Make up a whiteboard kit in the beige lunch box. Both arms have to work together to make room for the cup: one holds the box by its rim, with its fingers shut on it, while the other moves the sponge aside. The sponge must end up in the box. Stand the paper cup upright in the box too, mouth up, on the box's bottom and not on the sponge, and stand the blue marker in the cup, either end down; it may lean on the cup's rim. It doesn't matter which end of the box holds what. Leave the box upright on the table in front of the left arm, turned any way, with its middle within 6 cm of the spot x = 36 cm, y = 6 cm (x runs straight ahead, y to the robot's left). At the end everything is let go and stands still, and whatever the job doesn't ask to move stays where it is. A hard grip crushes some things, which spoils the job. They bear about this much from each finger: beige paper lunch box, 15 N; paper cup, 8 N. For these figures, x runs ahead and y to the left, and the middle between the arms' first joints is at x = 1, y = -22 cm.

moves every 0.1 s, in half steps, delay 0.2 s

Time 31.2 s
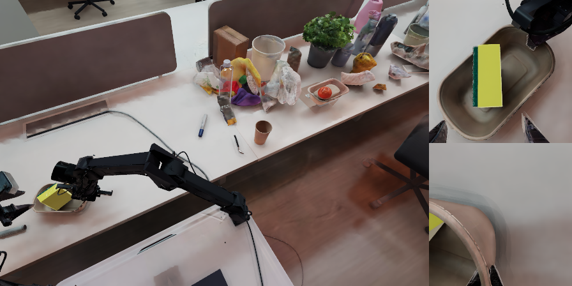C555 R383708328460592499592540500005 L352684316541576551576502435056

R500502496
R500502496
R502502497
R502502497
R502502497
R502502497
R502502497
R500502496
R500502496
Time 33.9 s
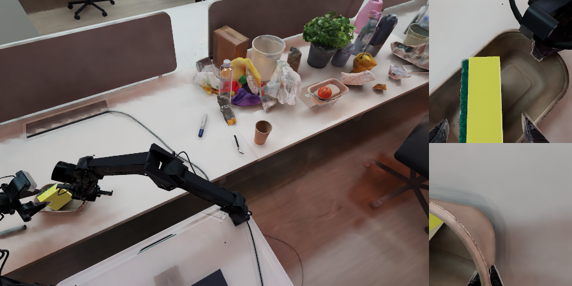C555 R383708328460592499592540500005 L357694322543575551576500435056

R502502497 L501518510
R502502497 L500518509
R502500497 L500518509
R502500497 L497512505
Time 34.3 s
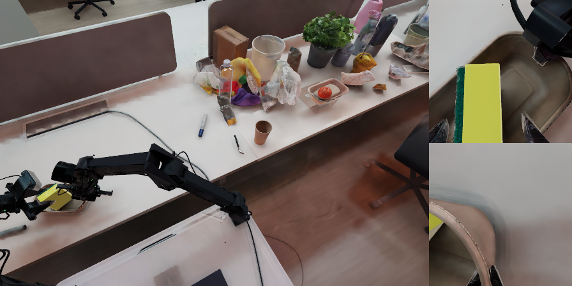C555 R383708328460592499592540500005 L359697324543575551576500435056

R502502497 L496508503
R502502497 L493508501
R502500497 L493508501
R500500496 L493506501
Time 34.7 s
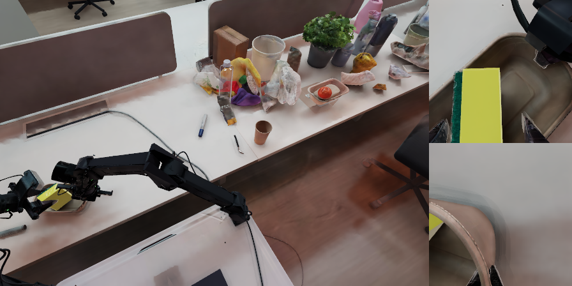C555 R383708328460592499592540500005 L360698325543574551576500435056

R502502497 L493506501
R502502497 L494506499
R502500497 L496506500
R502500497 L496506500
R502502497 L493506501
R502502497 L493506501
R502500497 L493506501
R500500496 L493506501
R502502497 L493506501
R502502497 L493506501
R502500497 L495504502
R502500497
R502502497
R502502497
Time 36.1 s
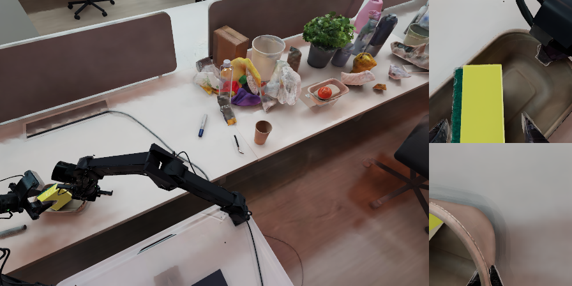C555 R383708328460592499592540500005 L359699325542575550576500435056

R502502497
R502500497 L500500500500500500463
R502502497 L500500500500500500463
L500500500500500500476
L500500500500500500493
